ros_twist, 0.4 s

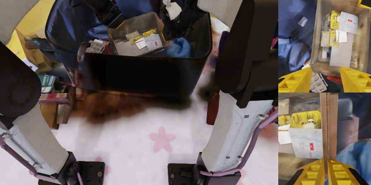R 499 -117 115, 34 31 -89, 46 -88 -13, 4. L 475 78 225, 44 -31 -84, -81 -54 -23, 44. Camera 39 -18 530, 44 3 -90, 2 -100 -2

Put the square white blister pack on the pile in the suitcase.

right_twist: {linear: {x: 0.000, y: 0.000, z: 0.000}, angular: {x: 0.00, y: 0.00, z: 0.00}}
right_gripper: {position: 0.000}
left_twist: {linear: {x: 0.045, y: -0.141, z: -0.094}, angular: {x: -0.46, y: 0.12, z: -0.27}}
left_gripper: {position: 0.044}
